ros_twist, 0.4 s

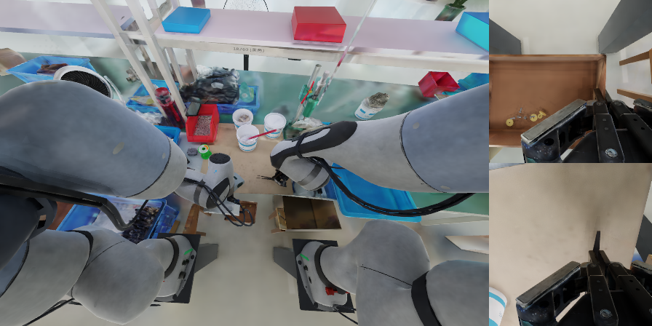R 342 -135 61, 4 33 -94, -100 10 -1, 8. L 189 101 1, -31 2 -95, 5 100 0, 4. Camera 66 4 710, 48 2 -87, 4 -100 -1

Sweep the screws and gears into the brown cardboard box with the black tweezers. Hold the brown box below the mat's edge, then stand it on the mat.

right_twist: {linear: {x: 0.135, y: -0.080, z: -0.017}, angular: {x: 0.01, y: 0.01, z: -0.09}}
right_gripper: {position: 0.000}
left_twist: {linear: {x: 0.107, y: 0.021, z: 0.105}, angular: {x: 0.00, y: 0.00, z: 0.00}}
left_gripper: {position: 0.000}
